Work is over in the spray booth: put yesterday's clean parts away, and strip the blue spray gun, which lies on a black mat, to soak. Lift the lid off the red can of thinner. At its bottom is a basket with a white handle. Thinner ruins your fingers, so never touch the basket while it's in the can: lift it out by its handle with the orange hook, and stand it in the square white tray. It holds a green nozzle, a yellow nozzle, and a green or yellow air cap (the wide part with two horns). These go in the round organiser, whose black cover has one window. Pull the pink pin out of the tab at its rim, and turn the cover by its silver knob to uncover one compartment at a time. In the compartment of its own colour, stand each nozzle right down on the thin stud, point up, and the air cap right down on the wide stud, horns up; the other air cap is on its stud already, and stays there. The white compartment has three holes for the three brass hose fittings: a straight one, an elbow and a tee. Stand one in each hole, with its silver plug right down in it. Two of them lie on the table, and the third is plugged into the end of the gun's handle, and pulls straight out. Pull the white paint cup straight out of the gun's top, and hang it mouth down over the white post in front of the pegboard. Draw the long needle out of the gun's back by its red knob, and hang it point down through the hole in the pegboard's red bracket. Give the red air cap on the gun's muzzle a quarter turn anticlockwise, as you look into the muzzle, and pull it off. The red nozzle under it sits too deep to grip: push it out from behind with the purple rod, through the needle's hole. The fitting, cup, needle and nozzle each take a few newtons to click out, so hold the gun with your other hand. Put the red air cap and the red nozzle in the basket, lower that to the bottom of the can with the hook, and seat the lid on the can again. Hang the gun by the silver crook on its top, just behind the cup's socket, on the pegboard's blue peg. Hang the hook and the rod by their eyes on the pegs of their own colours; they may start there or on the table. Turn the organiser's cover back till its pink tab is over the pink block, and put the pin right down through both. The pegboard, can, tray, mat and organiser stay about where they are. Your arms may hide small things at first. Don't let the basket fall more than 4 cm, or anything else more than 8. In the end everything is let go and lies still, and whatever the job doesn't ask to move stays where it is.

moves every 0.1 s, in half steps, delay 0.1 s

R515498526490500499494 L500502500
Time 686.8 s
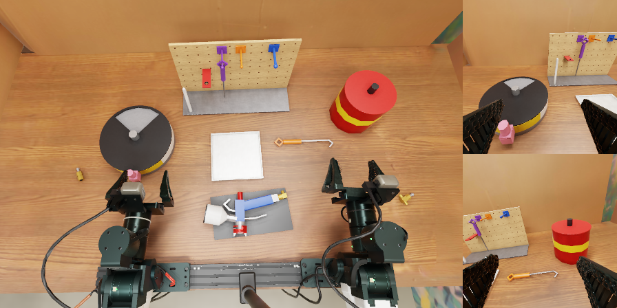C570 R571650299502502600599513498096 L445657295502513599600500498097

R528494553478502498494 L501506502497500499500
R532500569467498498491 L485518502492512502492
R524476571475494496494 L468528500488522502492
R524460576481492495489 L470526500489538504486
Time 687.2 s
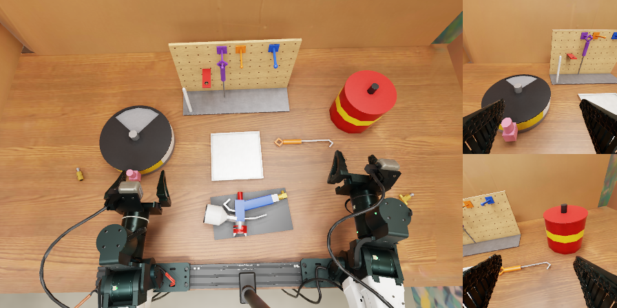C570 R576656306505521598599514492087 L440659295499516599600499502092

R527462581480492493491 L498522501491558505490
R524460567487494493495 L522514499494560506495
R526464568486494492491 L526500497501558506492
R531468572482496492491 L514478501509552511492
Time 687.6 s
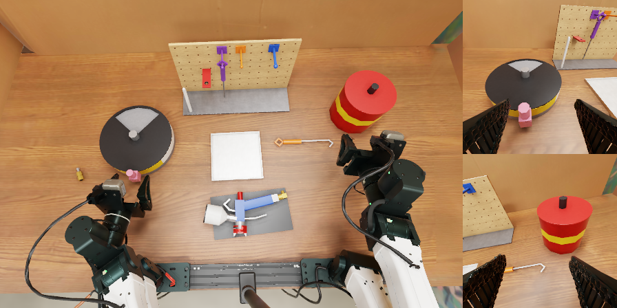C570 R581658317504539592599512491075 L433669295512528595599495489079

R531462572486496492500 L502470503511542515500
R533462575486496492491 L491476505512542516491
R537466578482496492491 L481484506510542517491
R535466574484498493500 L475482509513538520500
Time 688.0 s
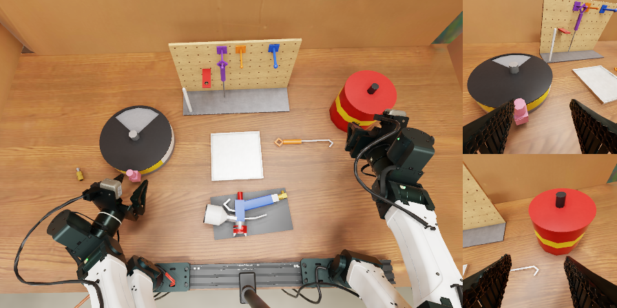C570 R585659326504554584599509490063 L432672294530533590596489472067

R537466578486498492492 L471482509519538526493
R540468579483498491492 L466480510520536528493
R539468570488500491500 L466480512521530529500
R536468565491500491493 L460484515523530533489
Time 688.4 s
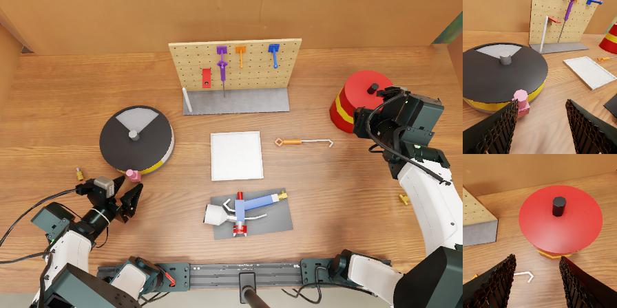C570 R589660337502567574599508490054 L430675294545537581589484458059

R534470557492500491493 L458492512520530528489
R534472557492500491500 L454498512519528526495
R531474547495500491500 L455498514521526529500
R528474542497502490494 L461498513518522529493
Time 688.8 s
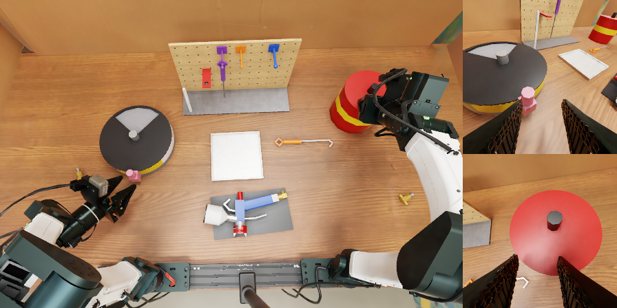C570 R592660343502574567599506491048 L426676294555538574583486446048

R526474538498502492494 L466500510515518523493
R524474535498500492500 L470502508511514519500
R521476534499500494500 L472502507510512517500
R521476534499500494500 L472502507506510515500
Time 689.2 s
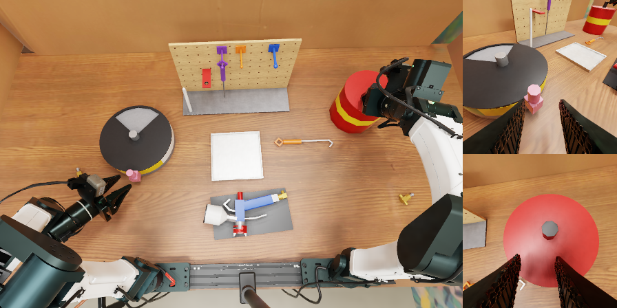C570 R594660347503578563599504490042 L424677294560539570578493438042

R521476534499500494500 L472502504505510513500
R521476529502500492500 L475502505506508510500
R517478522505502493500 L478500506508504509500
R514478517506502494500 L481496506507502508500
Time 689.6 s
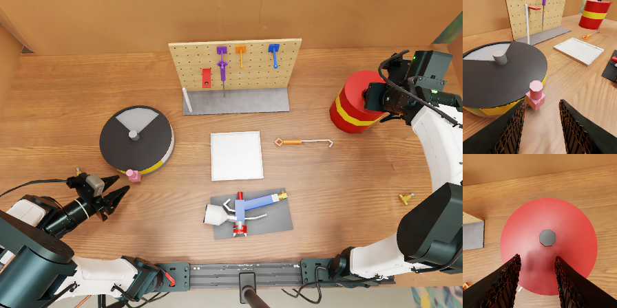C570 R596659349503580560600503491042 L422679294562541567575495434042

R514478517506502494500 L481494506506500506500
R512478518506500494500 L482494508506498506500
R512478518506500494500 L483494507505498504500
R511482515 L487494505
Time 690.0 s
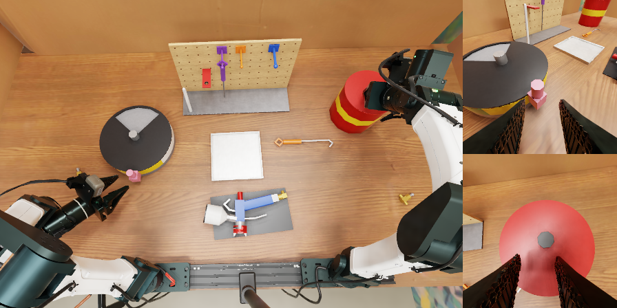C570 R596658350504579561600502490042 L422678294562541567574497433042

R507490508 L490496506
R505496504 L495498503
hold
hold
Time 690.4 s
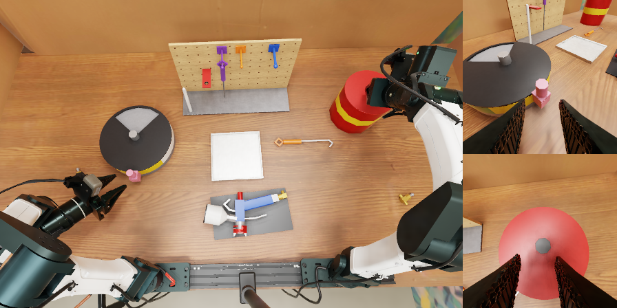C570 R597657351505578562600501491042 L420678295561541567574499433042

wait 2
L508496498
L516494496503500501500
R501498502 L528500509503502501495
L541506520504504500495
L541502516
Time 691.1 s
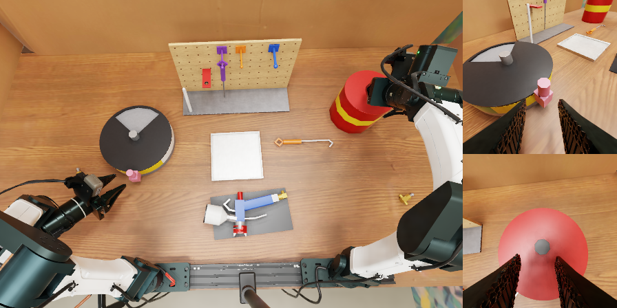C570 R597656352506578562600501490042 L420679296560542568574503433039

R504508511501500502495 L545500514496500489500
R507516521503502501495 L541502516498498492500
R506514519 L538498511497500490500
R501516518 L537498505493498488494
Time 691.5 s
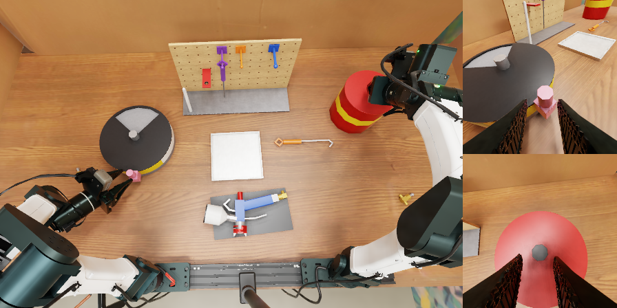C570 R598658353506578563600500490038 L424681300560542568573505432038

R498510517501500502500 L532498505495498491494
R498510517 L534500504495500491500
R496508514 L531496501495500491500
R493508513503498501495 L523498501498500492500
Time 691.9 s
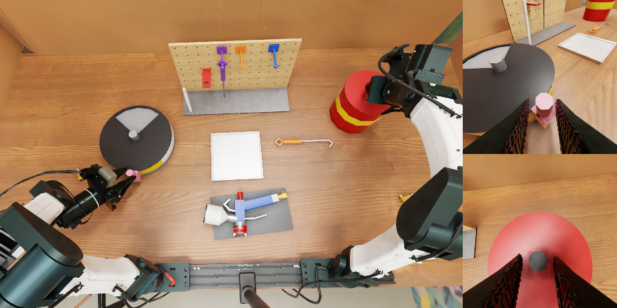C570 R599661355506578562600501490038 L426682301561542568574503433032

R493508513503498501495 L517498502498500492500
R495512512 L514498501496500493500
R494516510 L514500504497500495500
R493512508 L513500502
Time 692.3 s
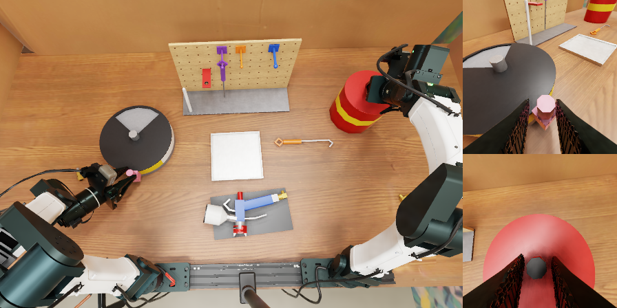C570 R599662357506578563600500490034 L426682302560541568575501433032

R493506504 L514500501
R493502504 L515500498497502495500
R493500504 L515500498
R493500504 L515500498
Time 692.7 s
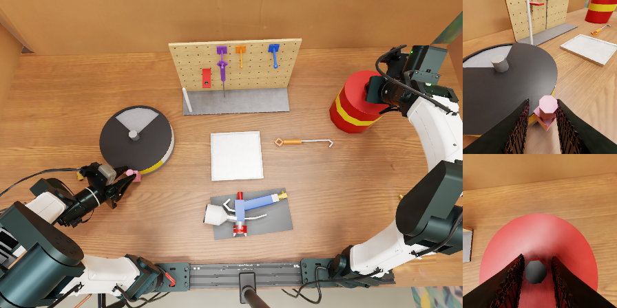C570 R599663357506578563600500490034 L425682303560541568575501434032

R493500504 L515500498
R495500503 L513500499
R496502500 L510500497
R496502500 L507500496
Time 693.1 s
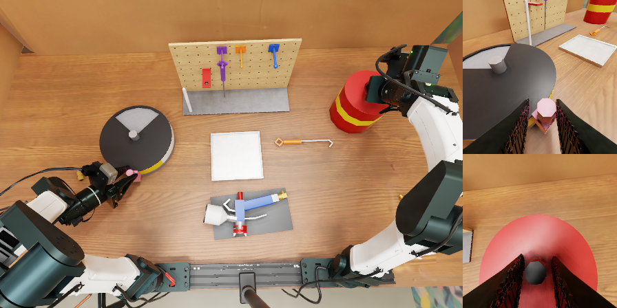C570 R600663358506577563600500490034 L426682303561541568574500433032

R496502500 L505500497
R496504500 L505502497
R496502500 L503500498
R497502499
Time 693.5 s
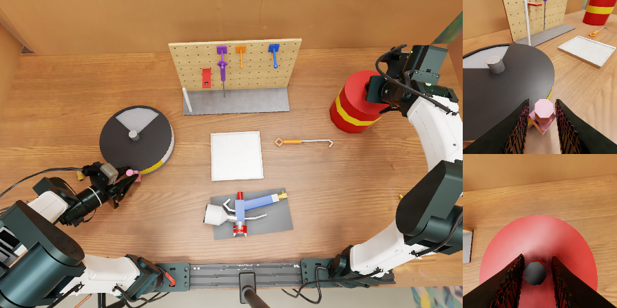C570 R600663358506577563600500490034 L427682303562541567574498433032

hold
hold
hold
L500500500501500502468
L500500500501500502468
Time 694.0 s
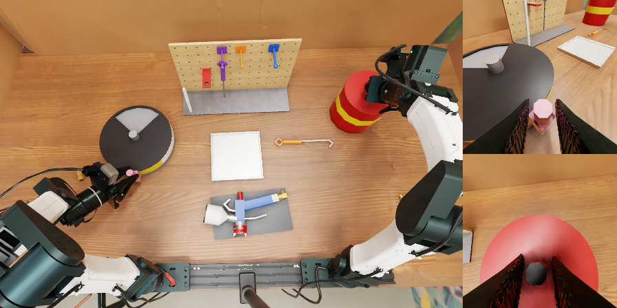C570 R599663358506577563600500490034 L427682302562541567574498433025

L500498500501500502483
L500498500501500502483
L498498501501500502483
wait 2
L500500500
L502500499499500498490
L503488496500500500490
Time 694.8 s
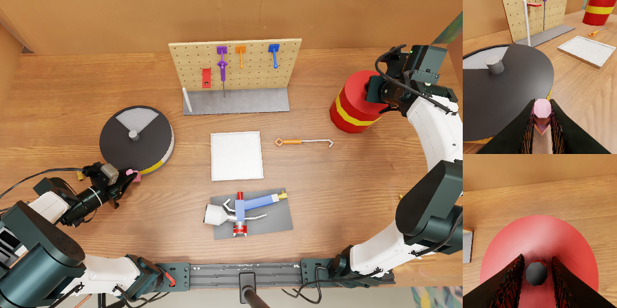C570 R599663358506577563600501490034 L427682303561541568574499433018

L503476496502500503490
R499502498498500501466 L501466497506500506490
R499502498498500501466 L503462496507500508490
R500500500498500501481 L506458494504500511490
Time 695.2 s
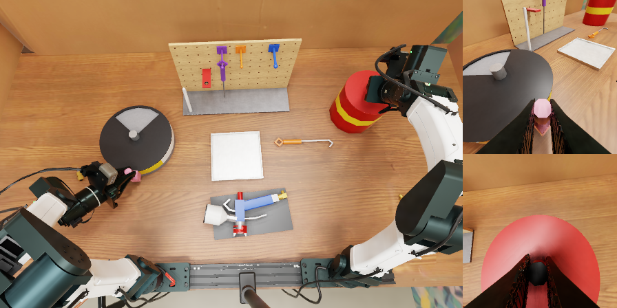C570 R599663358506577563600501490020 L428678302560541569574503433018

R500500500498502501480 L508452493503498514490
R500500500498502501480 L515470489485494518490
L521494484467490519490
R501486497502500499490 L522516478451486518490
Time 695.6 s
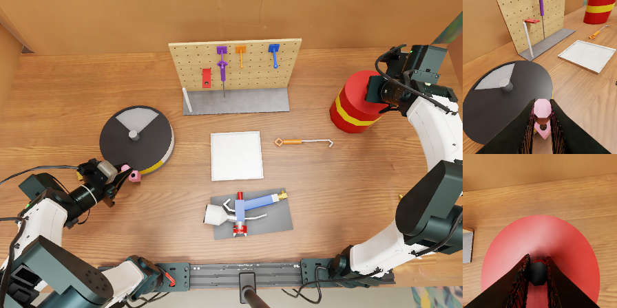C570 R599663358506578563599501490020 L430669302556544570573512433018

R502472495506500499490 L517528477445480520490
R502458495 L507524484446478523490
R502444495 L498516492450474526490
R502428495506500499490 L495518491449474528490
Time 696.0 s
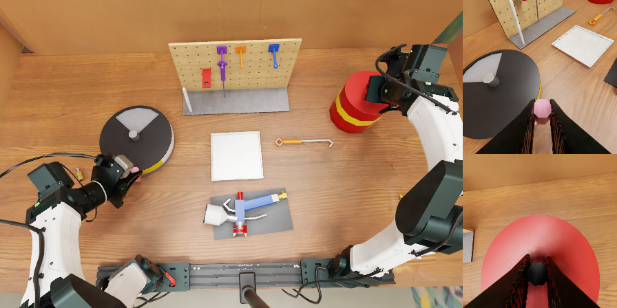C570 R599663357505578562599501490020 L436670299549564560575505434018

R503418496510502497490 L494514494450472530490
R521430479511504496490 L489512497457474529490
R537446459513506495490 L485512497460474527490
R547460437511508496490 L483510498465476527490
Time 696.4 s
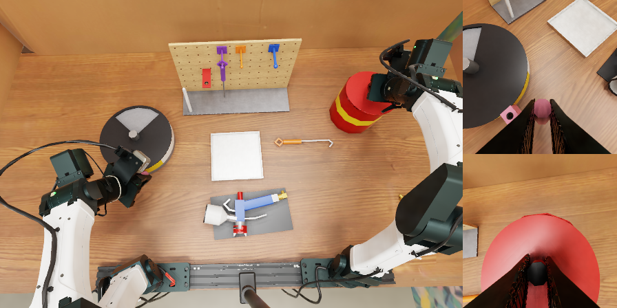C570 R599660355505581559599502489020 L441673296537581544578498438018

R541470443510506497490 L480506502475480521490
R545472445510504497490 L485510502472480523490
R547474441510502497490 L493516499465480524490
R537472452509500495490 L490514503471484521490
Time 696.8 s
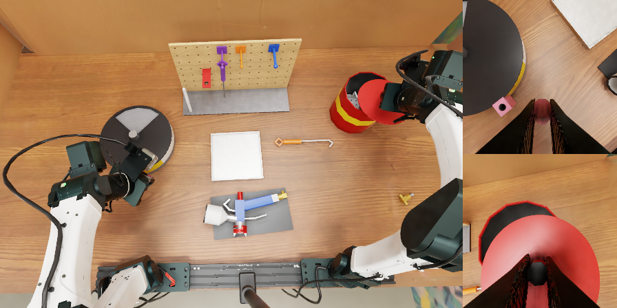C570 R606659347508581558599503483020 L443675294528590533582495443018

R545468450510502494490 L489514504472480523490
R548470446510504494490 L490514503468482525490
R545474445510504494490 L493512504470484524490
R556480444510508494490 L490514506473482525490
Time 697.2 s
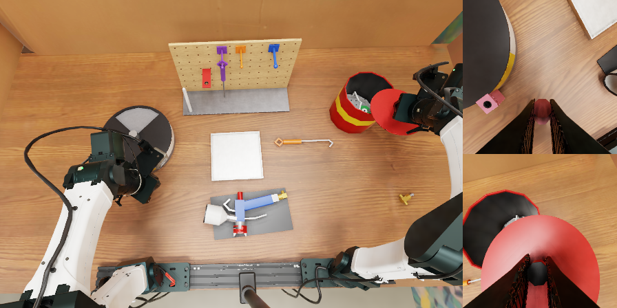C570 R614659339510581558598503478020 L446678292520596517585492448018

R557484445510508494490 L491514505473482526490
R564490441510510494490 L496516505472484527490
R543486458509506492490 L489510509480486522490
R534504474508506493490 L487508510482486521490
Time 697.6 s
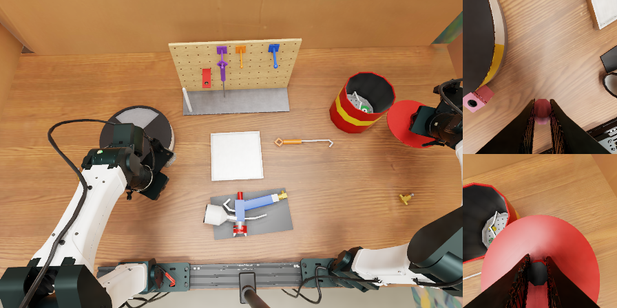C570 R625661330516580557595503470020 L448681291512599503588491453018

R535522485506508494490 L491510508480488522490
R541544484504512495490 L497516506476488523490
R539548480502512499490 L493514508479490521490
R527570487497514502490 L493514508480490522490
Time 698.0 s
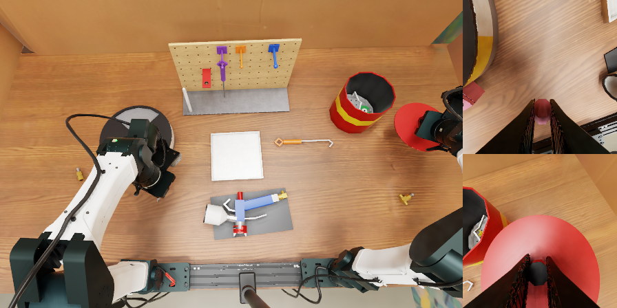C570 R630665330520578560594502466020 L450684289505599491590491458018

R521578500497514502490 L496514509480490522490
R520586507497514502490 L499518507477490524490
R515572498497512502490 L493514508482492521490
R510570501496512500490 L498520508480490522490
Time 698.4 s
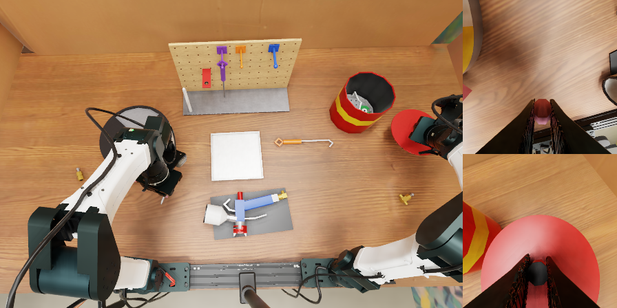C570 R634677331522579558592503460020 L452686288499598479592492462018

R510568510497510499490 L501524506475490525490
R509566511497508499490 L501526506475492525490
R503566498496506500490 L496536500480492522490
R502550492 L490540499487494518490
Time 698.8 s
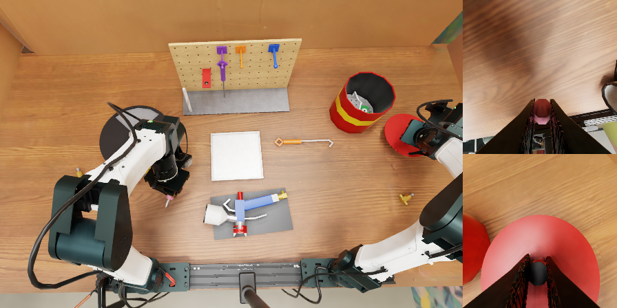C570 R636688334524580556590503457020 L454690286493593465594494467018

R500538491 L487544498488496516490
R499534489 L485542494488498516490
R497528490 L483538491489500513490
R497524490 L484534493492502511490
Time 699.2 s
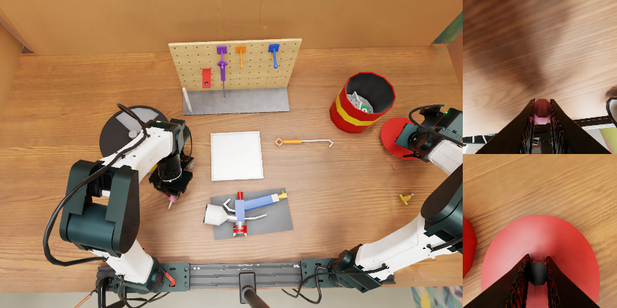C570 R636694334525580555590503456020 L455695286492592461595496470018

R497518490 L483528494492504511490
R501510493501502497490 L484520493494504510490
R503506496 L484514495497504511490
R504504500503502496490 L485510497499504510490
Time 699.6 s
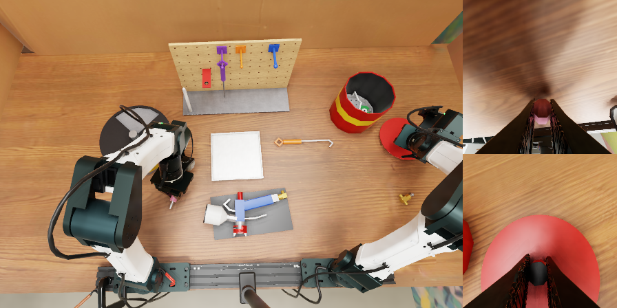C570 R637695334525579556590503456020 L455698286492592461595496470018

R507500505 L487508501500502509490
R506500503 L487506501500502509490
R505500502 L486504499498502508490
R505500502 L486504499498502508490
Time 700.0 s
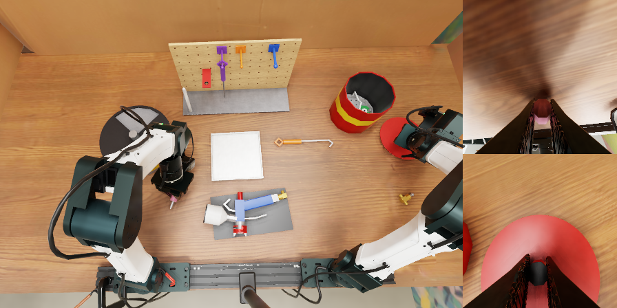C570 R637695335526578556589503455020 L455698286492592461595496470018

R505500502 L486504499498504508490
R505500502 L486504499498504508490
R505500502 L486504499498504508490
R505500502 L487504498498502508490
R504500500 L490504499498502505490
L492504498
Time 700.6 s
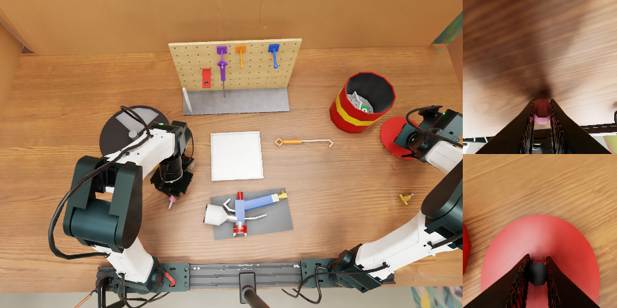C570 R637695335527578557589502455020 L454698286489592462595498469018

L496504497
L498504497
L498504497
hold
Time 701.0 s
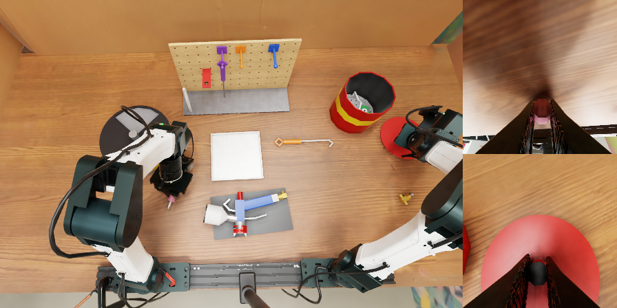C570 R637695335527578557589502455020 L453698286488592462595500469018

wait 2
R502498499502500499518
R502498499502500499518
R499500498502500499515
hold
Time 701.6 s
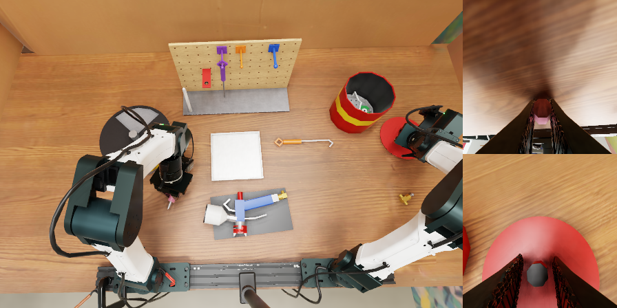C570 R638695336527577557589502455037 L453699286488591461595500469018

R498502497
R497504495
R497504495
R497504495
R495504496
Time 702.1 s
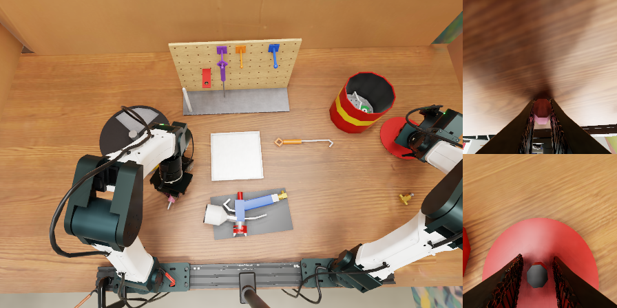C570 R638695336528577557589502455037 L453699286488591461595500469018

R496502497
R502484499
R506470499505500497500
R499452487
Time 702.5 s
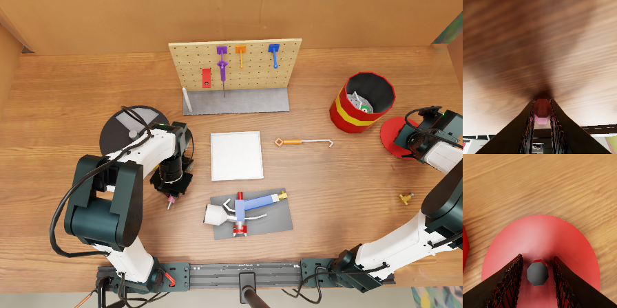C570 R637695335527578557589502455037 L453699286488591461595500469018

R489434476504500495500
R485416465504500495500
R485408460506500494500
R474410482502488487500
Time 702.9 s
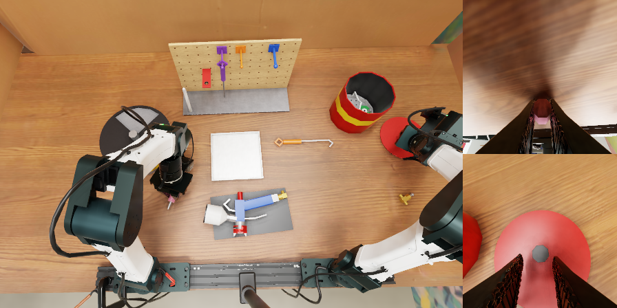C570 R635689331527578556589502455037 L453699286488591461595500469018

R463416504497474483500
R471436514497476483500
R459442521494470481500
R453440522490466478500
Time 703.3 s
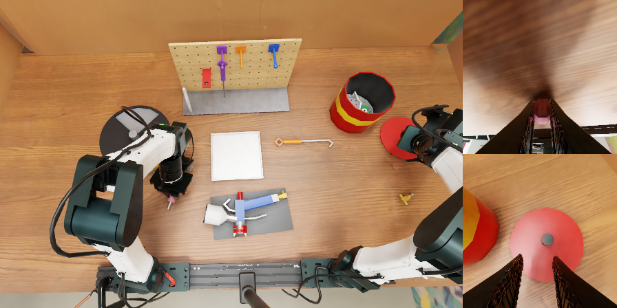C570 R629682328525580555592498461037 L453699286488591461595500469018

R451434523491462475500
R457430526494462473500
R454432524492460473500
R446436523489458472500
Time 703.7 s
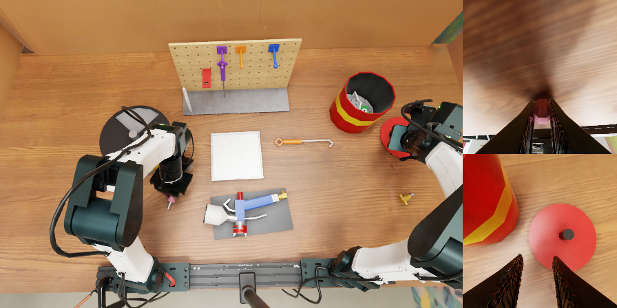C570 R620680327520584550597490479037 L453699286488591461595500469018

R440438524489456472500
R440438524489454472500
R441448522487454473500
R441458522485454474500
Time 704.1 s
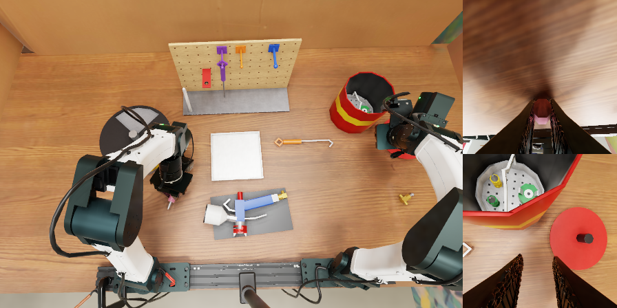C570 R608678328516589543598481503037 L453699286488591461595500469018

R440466520484454475500
R439472523482454476500
R439474523483454478500
R438480521483454478500
